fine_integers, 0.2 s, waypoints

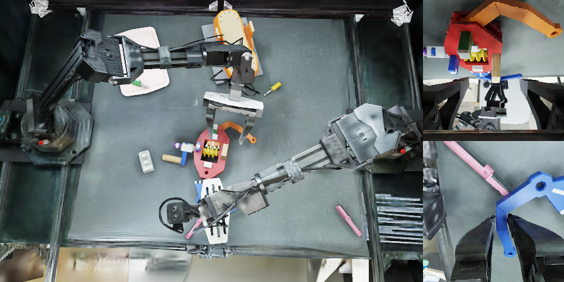R -222 -1 40, 0 -1 -100, 99 12 0, 13. L -31 -17 97, -69 13 -71, -16 -99 -2, 69. Camera -284 22 937, 28 0 -96, 2 -100 1
-22218,-109,4004,20821,23455,-71,1338,-3088,-1734,9733,-28252,2243,11617,6901

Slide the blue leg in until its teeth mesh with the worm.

-22217,-113,3999,20820,23454,-72,0,-4485,-1568,8895,-28224,2568,11642,6940
